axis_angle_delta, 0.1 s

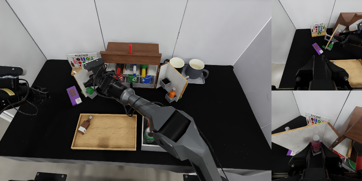R 459 151 133, 69 48 -55, 57 -82 0, 27. L 298 298 226, 68 -2 -73, -3 -100 0, 22. Camera 21 -49 638, 57 1 -82, 2 -100 0

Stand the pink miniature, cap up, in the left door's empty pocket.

right position: -0.1 0.0 -0.4; rotation: -0.59 0.80 0.07 0.6; gripper: 2.2
left position: 0.0 0.0 0.0; rotation: -0.52 0.82 0.25 0.1; gripper: 2.3
